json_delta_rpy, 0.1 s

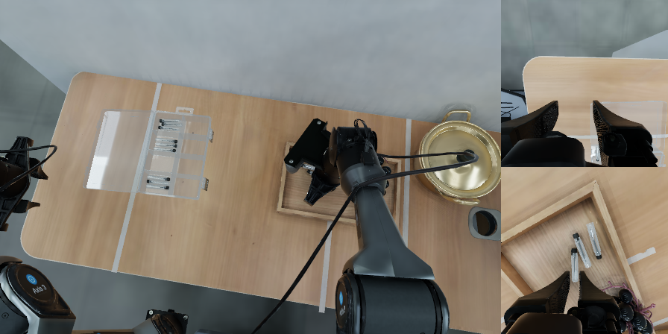R 366 -115 33, 1 0 -100, 89 -45 1, 15. L 224 446 106, 3 3 -100, 100 6 3, 49. Camera 165 8 750, 27 5 -96, 18 -98 0

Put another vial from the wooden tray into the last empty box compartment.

{"right": {"position": {"x": -0.3, "y": 0.2, "z": -2.6}}, "left": {"grip": 0.51}}
